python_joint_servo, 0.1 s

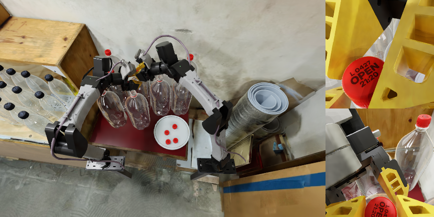R joints 40 119 129 -40 -35 -18, 365 125 352, 17 90 -41, 98 -19 -1, 29. L joints -9 84 76 -30 51 36, 361 125 308, 38 -84 -38, -92 -37 -11, 52. Camera -145 -4 913, 49 0 -87, 2 -100 1
right.servo_j([0.705, 2.075, 2.251, -0.704, -0.612, -0.311])
right.gripper.move(0.029)
left.servo_j([-0.152, 1.458, 1.334, -0.517, 0.895, 0.637])
left.gripper.move(0.052)

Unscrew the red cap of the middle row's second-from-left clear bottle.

right.servo_j([0.675, 2.189, 2.429, -0.810, -0.750, -0.412])
right.gripper.move(0.024)
left.servo_j([-0.146, 1.464, 1.335, -0.532, 0.876, 0.631])
left.gripper.move(0.050)
